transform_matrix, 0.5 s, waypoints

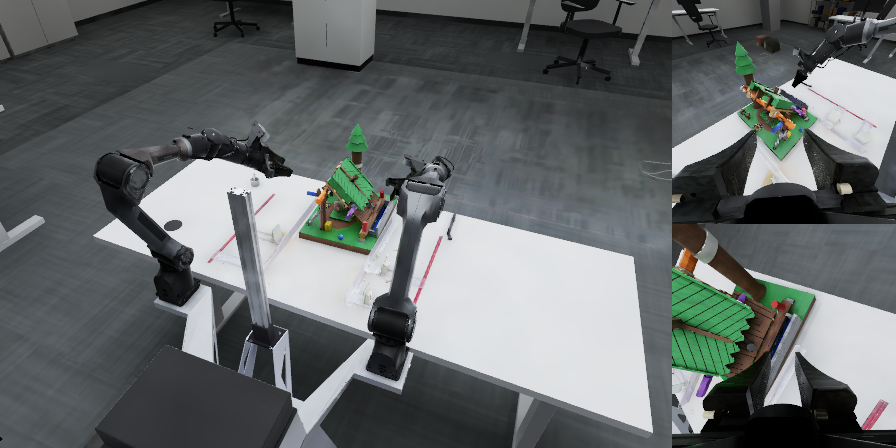R 522 -158 116, 24 53 -81, 46 -80 -39, 31. L 322 132 278, 63 -58 -52, -68 -73 0, 60. Camera -614 -423 926, 72 31 -62, 38 -92 -1
right matrix: 0.854 0.463 0.239 0.522 0.282 -0.797 0.534 -0.158 0.437 -0.388 -0.811 0.116; gripper: 0.031
left matrix: 0.380 -0.679 0.629 0.322 -0.357 -0.734 -0.578 0.132 0.854 -0.005 -0.521 0.278; gripper: 0.060

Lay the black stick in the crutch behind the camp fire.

right matrix: 0.938 0.008 0.345 0.583 0.008 -1.000 0.001 -0.326 0.345 0.002 -0.938 0.057; gripper: 0.035
left matrix: 0.381 -0.679 0.628 0.322 -0.356 -0.734 -0.578 0.132 0.853 -0.004 -0.521 0.278
